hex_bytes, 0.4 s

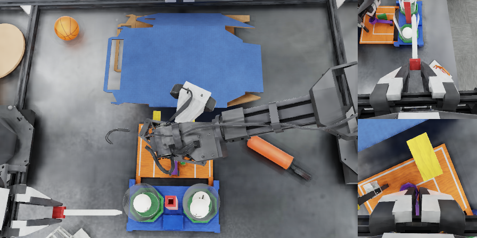R -13 742 177, 10 97 21, 91 0 -42, 4. L -242 612 15, 70 71 0, 0 0 -100, 20. Camera 781, -2 95 30, 100 2 0

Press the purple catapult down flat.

7927AC8098117CB7FBFFF800800800800800800E8C
